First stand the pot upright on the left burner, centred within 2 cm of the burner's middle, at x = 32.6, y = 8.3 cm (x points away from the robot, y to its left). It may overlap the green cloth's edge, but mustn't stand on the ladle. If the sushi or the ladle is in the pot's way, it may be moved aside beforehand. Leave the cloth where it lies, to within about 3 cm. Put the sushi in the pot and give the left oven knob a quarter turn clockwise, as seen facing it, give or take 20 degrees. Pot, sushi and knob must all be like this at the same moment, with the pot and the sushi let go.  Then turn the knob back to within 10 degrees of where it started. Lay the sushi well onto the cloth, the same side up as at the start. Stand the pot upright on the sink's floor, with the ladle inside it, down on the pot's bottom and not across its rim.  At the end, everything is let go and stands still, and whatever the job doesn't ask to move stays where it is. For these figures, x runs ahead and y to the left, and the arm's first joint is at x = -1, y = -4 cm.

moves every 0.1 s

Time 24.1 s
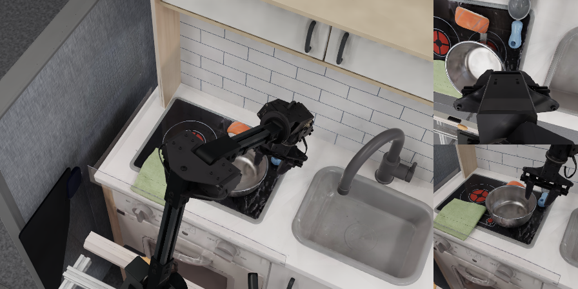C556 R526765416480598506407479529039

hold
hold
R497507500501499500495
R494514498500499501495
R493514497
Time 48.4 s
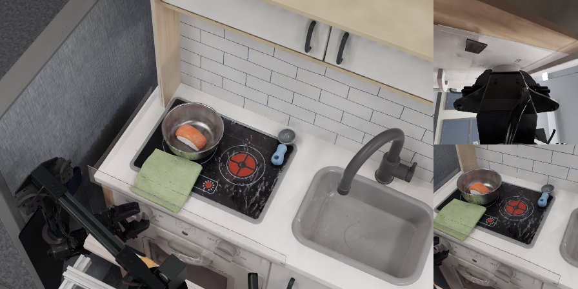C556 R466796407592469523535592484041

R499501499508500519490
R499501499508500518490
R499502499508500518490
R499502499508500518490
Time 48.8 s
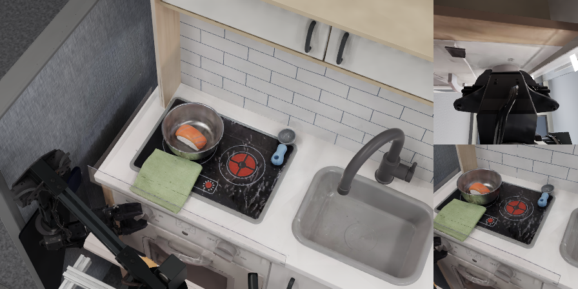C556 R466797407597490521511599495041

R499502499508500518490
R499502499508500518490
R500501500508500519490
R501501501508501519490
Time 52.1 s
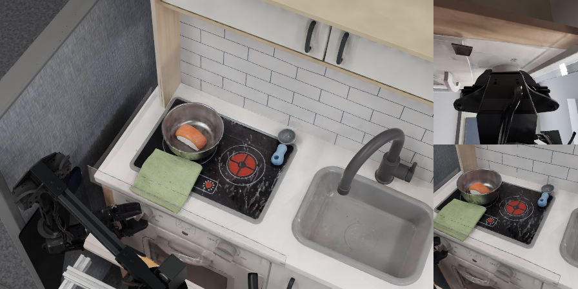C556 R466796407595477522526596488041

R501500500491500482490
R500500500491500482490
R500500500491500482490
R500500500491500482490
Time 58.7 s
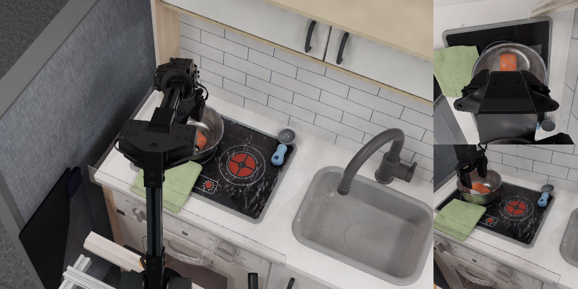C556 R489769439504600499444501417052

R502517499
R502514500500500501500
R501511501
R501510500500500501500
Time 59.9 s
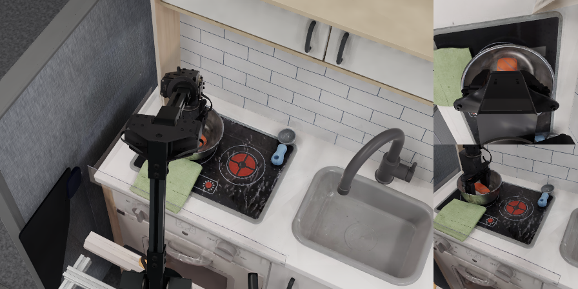C556 R490777439502600497444499417050

R500501500501500501460
R500501500501500501460
R500500500501501500464
R501500500500500500473
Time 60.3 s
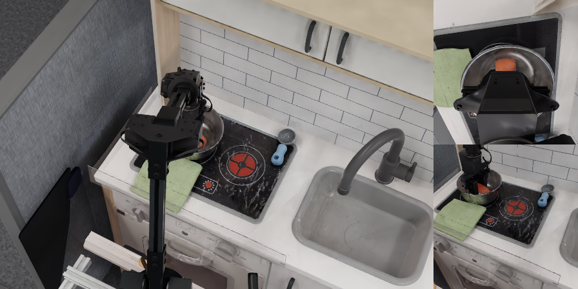C556 R490777439501600498444499417028

R500500500500500500473
R500500500500501500473
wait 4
R500488502501500500490
R500476504502501499490
R494471498501504499490
R487467491500507500490
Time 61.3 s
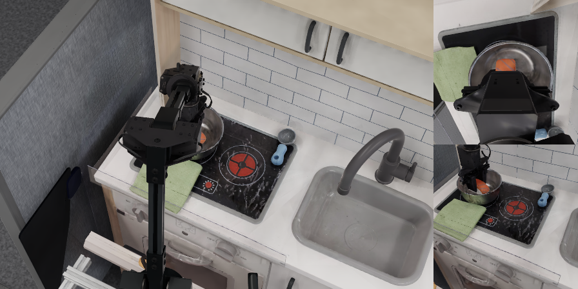C556 R489771438501600498440499420028

R483467485500511500490
R483470482501515500490
R480478478501516500490
R479485475502517500490
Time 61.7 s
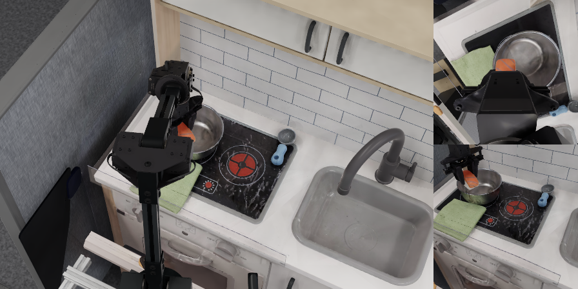C556 R485762432501600498424499435028

R480495473501518500490
R481501473502518500490
R485508476501517500490
R488512479501516500490
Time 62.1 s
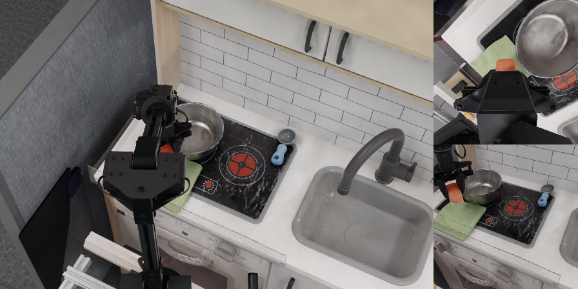C556 R479764420500600497408499462028

R496515488501516500490
R502515494500513501490
R505512497499510501490
R503512499499506500490
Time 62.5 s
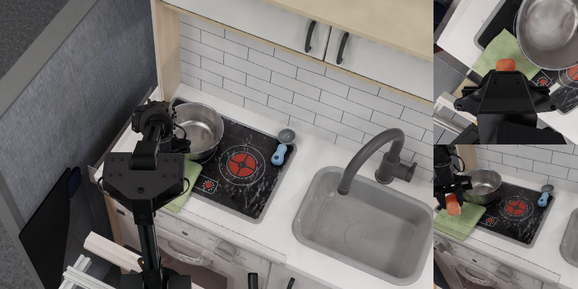C556 R478769417499600498403499476028

R501511500500503500490
R500510500
R500508500500502500490
R500508501
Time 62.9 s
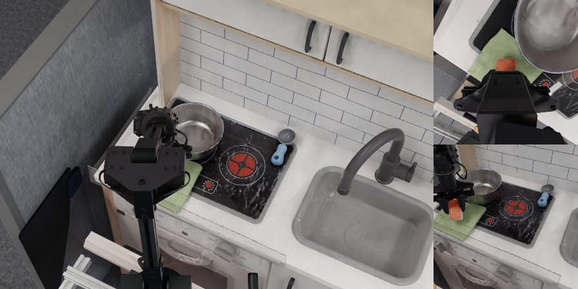C556 R478773417499600498403499478028

R500507501500502500490
R501507500
R500506500
R500503501
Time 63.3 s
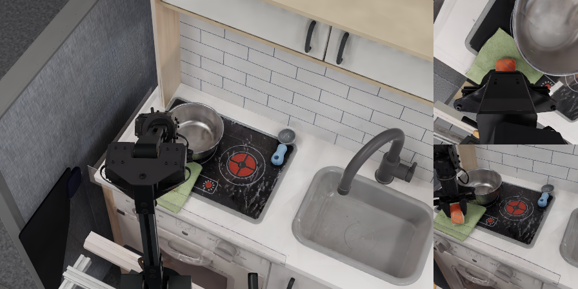C556 R479776417500600498402499479028

hold
hold
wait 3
R499499501500501500521
R499499501500501500521
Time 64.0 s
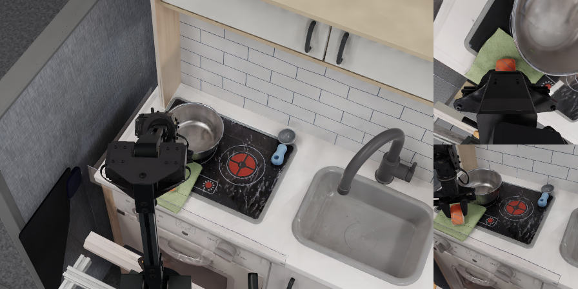C556 R479776417499600498402499480038

R500500500500500500517
hold
hold
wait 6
R501488502501500499500
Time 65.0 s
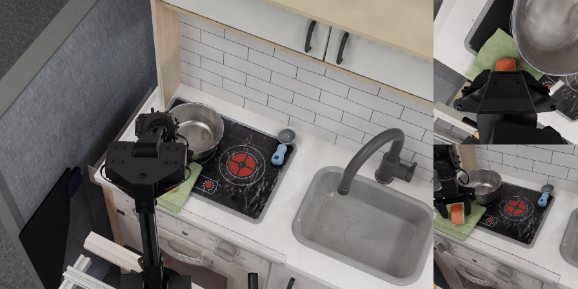C556 R479776417499600497402499480047

R502477505502501499500
R507476497501503499500
R512478491501505499500
R522484493500508499500
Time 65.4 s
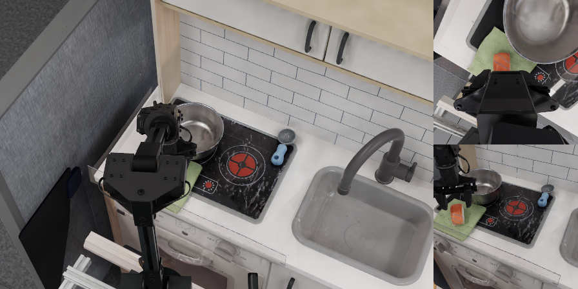C556 R481768416499600499401499485047

R530487500501510499500
R535492504500511500500
R536493508500511500500
R536496509499510500500
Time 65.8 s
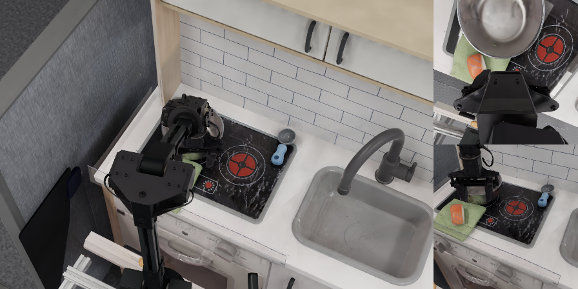C556 R494765418499600500400499502047

R536499509499510500500
R536500510499510500500
R536500509499510500500
R536502510499510500500
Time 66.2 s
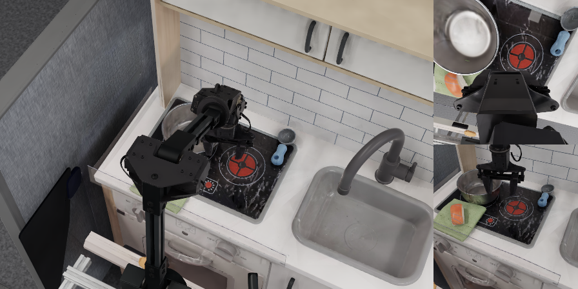C556 R508764423499600501401499517047

R535503509499510500500
R535505509499510500500
R535506508499509500500
R522505503498506500500
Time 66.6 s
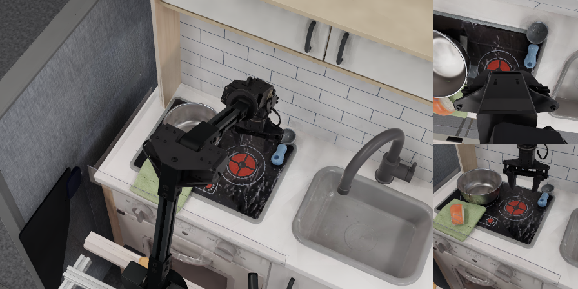C556 R520766428500600502404499528047

R518506502498505500500
R519506504499505500500
R519506505499505500500
R514504501499504500500
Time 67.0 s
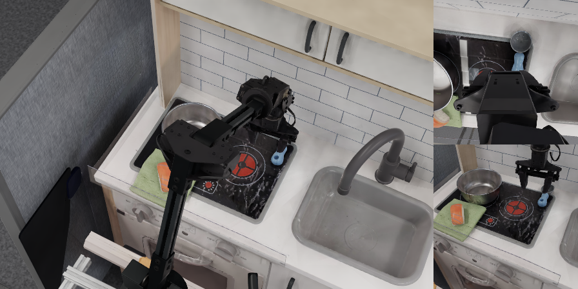C556 R527768430500600502406499534047

R510504501499503500500
R509505501
R509506501499502500500
R508505500499502500500
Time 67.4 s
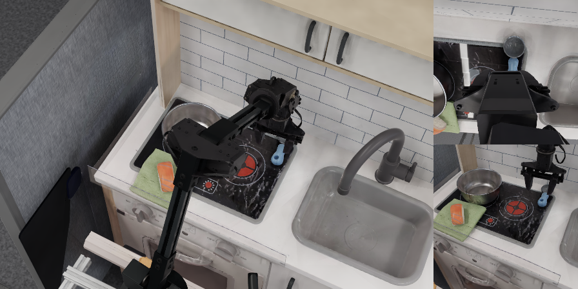C556 R530770431499600502407499536047

R508504500499502499500
R508503501500502499500
R507504501500502500500
R506503501
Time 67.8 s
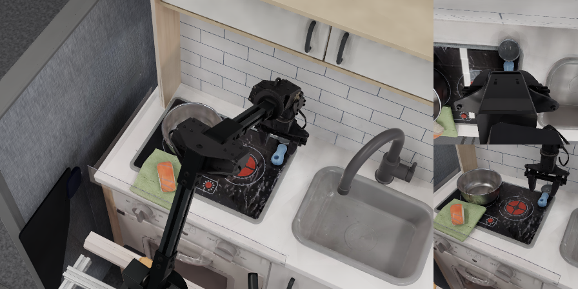C556 R532771431500600501408499539047

R504501500
hold
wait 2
R502506499499501500492
R501512499499501500492
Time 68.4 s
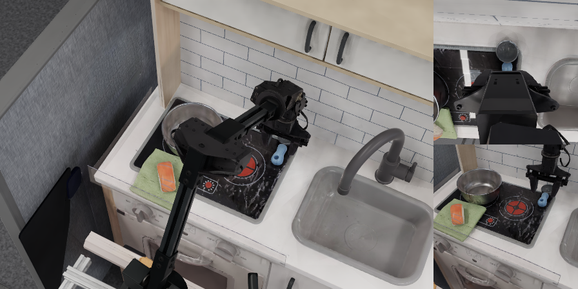C556 R533773431499600501408499540043

R501513498
R501511498
R501509499
R500509498
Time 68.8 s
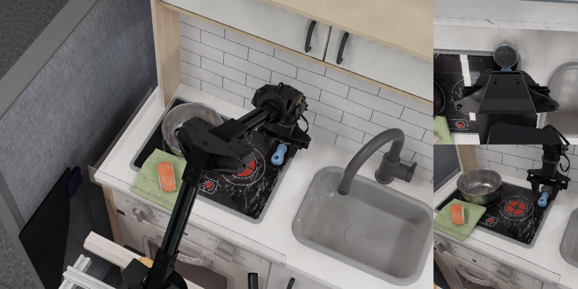C556 R534776432500600502408499540040

R499510497499500501500
R499510498
R499508498
R500505498
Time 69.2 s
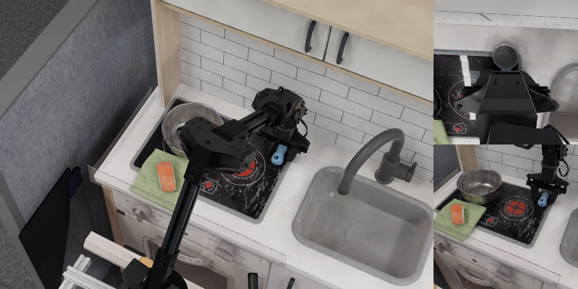C556 R533779432500600501408499540040

R500502498
hold
R500502499
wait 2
R499501499500500500460
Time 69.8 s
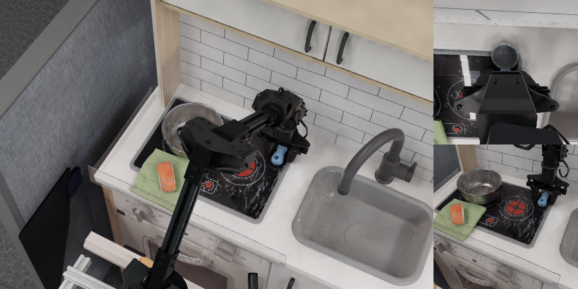C556 R533779431500600501409499540040

R500501500500500500460
R500501500500500501475
R500500500500500500480
R500500500500500500480
R500500500500500500480
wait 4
R500488503
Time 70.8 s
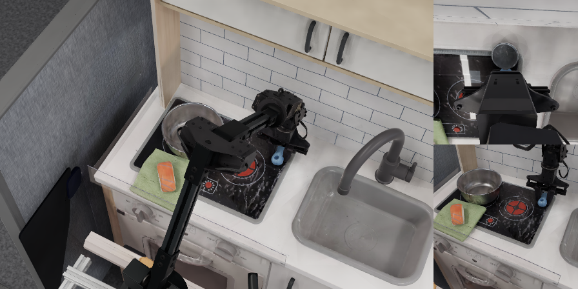C556 R533779431499600501409499540020

R500477505501500499490
R488476503500498499490
R478477501
R470479500
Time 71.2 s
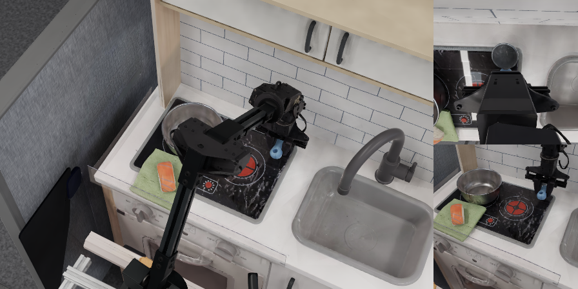C556 R531772431500600502409499542020

R463480500
R461481501
R462482501
R462483502
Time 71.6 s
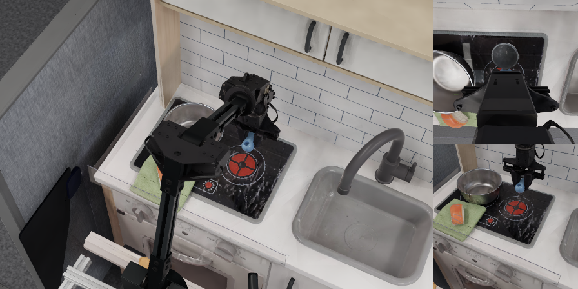C556 R517767431500600502409499542020

R462484503
R461488505
R461491506
R462500507
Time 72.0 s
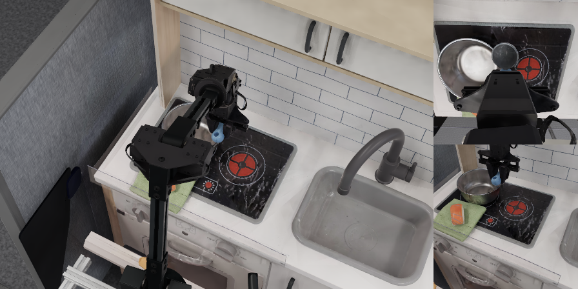C556 R503763434499600502409499542020

R464508508499497500490
R477507504
R484511504
R485516504
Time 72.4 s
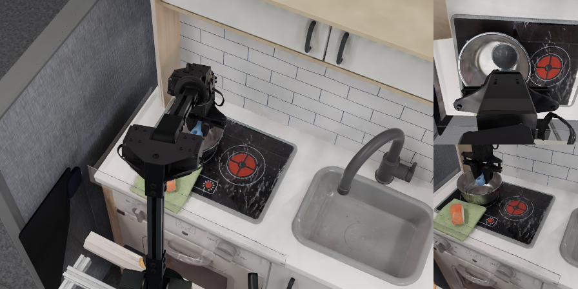C556 R494766436499600502409499541020

R485517503
R488511502
R493509501
R496510500
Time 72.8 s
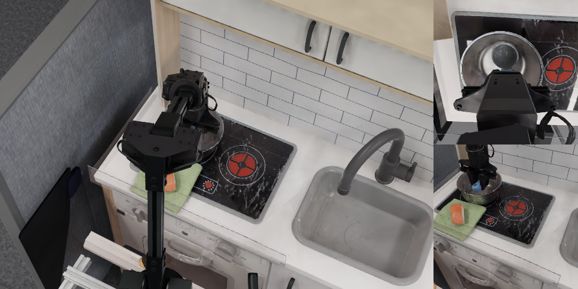C556 R491771437499600501409499540020

R496510500
R496509500
R496508500
R496507500
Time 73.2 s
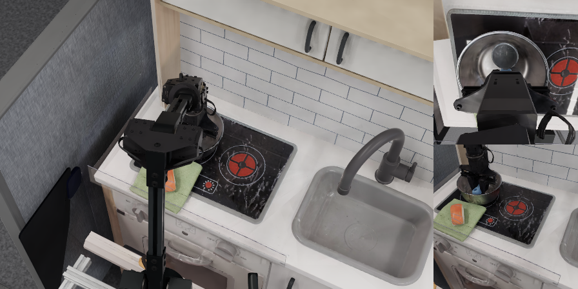C556 R491775437499600501409499541020

R496507500
R497505500
R497503499
R497501500
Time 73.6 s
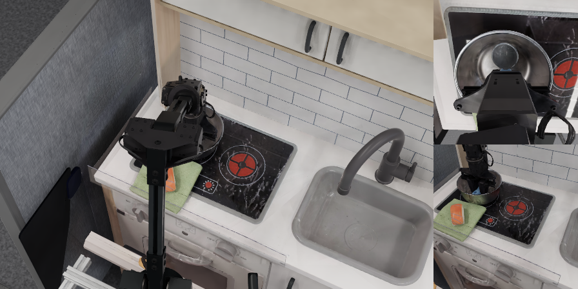C556 R490777437499600501409499541020

R498500501
R498500500
R498499500
R498499500
R498499501
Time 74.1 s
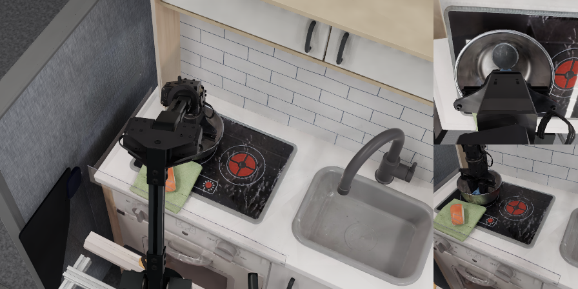C556 R490777437499600500408499540020

hold
hold
hold
hold
R500500500500500500520
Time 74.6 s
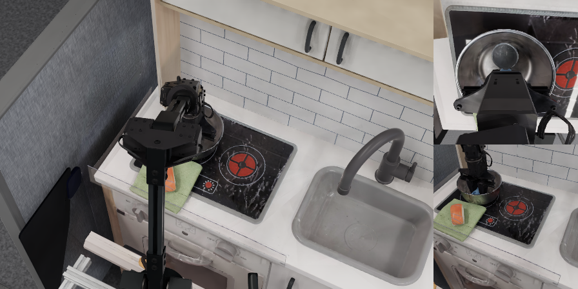C556 R490777437499600500408499540022

R500500500500500500520
R500500500500500500516
hold
hold
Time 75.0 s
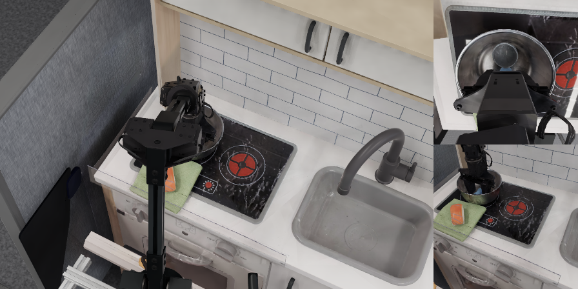C556 R490777437499600501408499540039

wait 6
R501490502501500500500
R502480505502500500500
R507473503502500502500
R511468501503500503500
R517471497503498506500
